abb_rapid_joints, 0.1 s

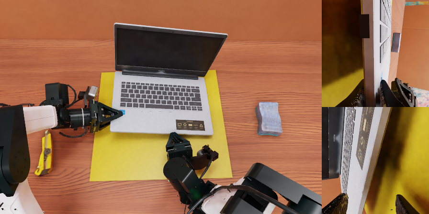R joints 51 105 22 52 33 109, 304 -31 50, 88 19 -43, -42 -8 -90, 45. L joints 8 119 59 -10 69 -20, 386 144 66, 25 -91 -33, 8 -32 95, 15. Camera 52 1 753, 47 1 -88, 1 -100 -1
T_ROB_R: MoveAbsJ [51.0,105.2,22.3,51.8,33.3,109.0], vmax, fine, tool0;
T_ROB_R: g_MoveTo 44.9;
T_ROB_L: MoveAbsJ [7.7,119.1,59.1,-10.4,69.4,-20.4], vmax, fine, tool0;
T_ROB_L: g_MoveTo 15.4;

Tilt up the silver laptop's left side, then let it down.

T_ROB_R: MoveAbsJ [46.9,88.6,19.6,41.9,28.5,106.6], vmax, fine, tool0;
T_ROB_R: g_MoveTo 46.1;
T_ROB_L: MoveAbsJ [7.3,111.3,59.9,-10.5,72.1,-21.8], vmax, fine, tool0;
T_ROB_L: g_MoveTo 0.1;
